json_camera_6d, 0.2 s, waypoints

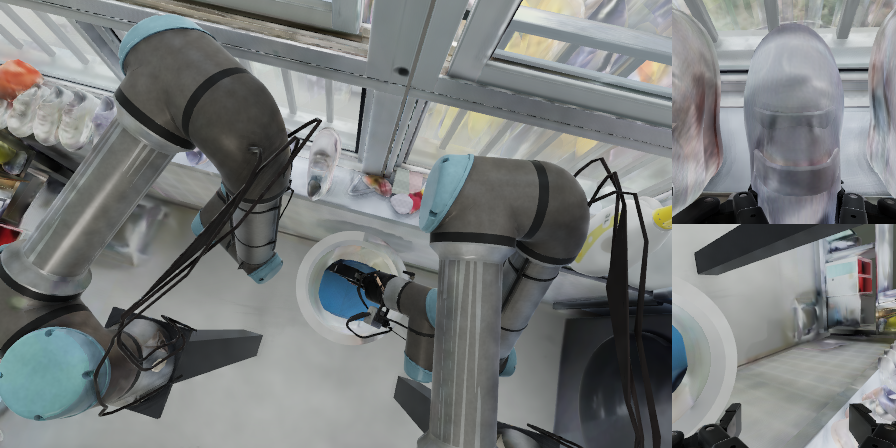R 17 129 970, -65 -15 74, -62 -46 -64, 88. L -182 -137 1078, 6 -17 98, 97 26 -2, 54. Camera 1097, 0 -27 -96
{"right": {"position": [0.017, 0.129, 0.970], "rotation": [-0.434, 0.878, -0.204, -0.620, -0.455, -0.640], "gripper": 0.088}, "left": {"position": [-0.182, -0.137, 1.078], "rotation": [0.249, -0.951, -0.185, 0.967, 0.256, -0.016], "gripper": 0.054}}

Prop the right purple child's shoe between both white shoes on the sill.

{"right": {"position": [0.017, 0.129, 0.970], "rotation": [-0.431, 0.880, -0.200, -0.621, -0.450, -0.641], "gripper": 0.087}, "left": {"position": [-0.182, -0.137, 1.079], "rotation": [0.249, -0.951, -0.185, 0.967, 0.256, -0.011], "gripper": 0.014}}
